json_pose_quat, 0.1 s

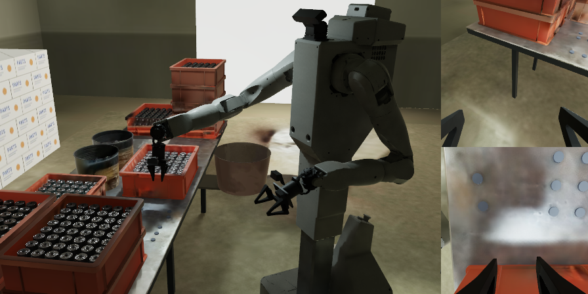R 704 -255 138, 13 21 -97, 87 -49 1, 36. L 440 248 191, 93 1 -38, 1 -100 0, 89. Base. Camera 1104 1449 919, -36 -87 -34, -92 38 0
{"right": {"position": [0.704, -0.255, 0.138], "rotation": [0.060, -0.857, -0.500, -0.111], "gripper": 0.036}, "left": {"position": [0.440, 0.248, 0.191], "rotation": [0.001, -0.829, -0.005, -0.559], "gripper": 0.089}, "base": [0.000, 0.000, 0.000]}

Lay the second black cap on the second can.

{"right": {"position": [0.700, -0.206, 0.106], "rotation": [0.054, -0.855, -0.505, -0.104], "gripper": 0.037}, "left": {"rotation": [0.001, -0.830, -0.005, -0.558]}}
